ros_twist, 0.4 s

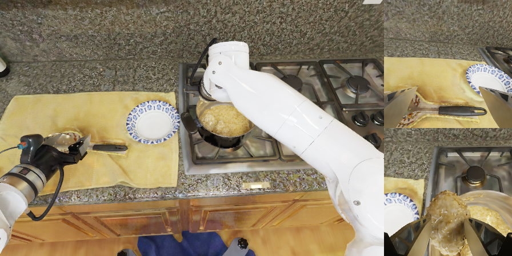R 669 -113 194, 56 2 -83, -1 -100 -4, 32. L 561 275 172, 87 -25 -42, -20 -97 15, 85. Camera 171 -8 770, 54 -7 -84, -10 -99 2

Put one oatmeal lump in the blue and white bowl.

right_twist: {linear: {x: 0.017, y: 0.115, z: 0.004}, angular: {x: 0.05, y: -0.04, z: 0.25}}
right_gripper: {position: 0.000}
left_twist: {linear: {x: 0.000, y: 0.000, z: 0.000}, angular: {x: 0.00, y: 0.00, z: 0.00}}
left_gripper: {position: 0.085}
